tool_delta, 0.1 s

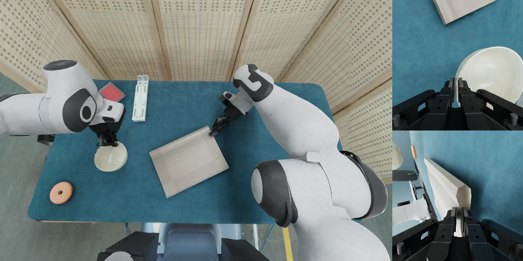R 86 712 270, -66 48 -58, 46 87 20, 8. L -314 618 197, 0 96 -27, -1 -27 -96, 6. Camera 759, 1 93 37, 100 -1 0

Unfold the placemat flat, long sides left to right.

R501502501500500500492 L500500500500500500494
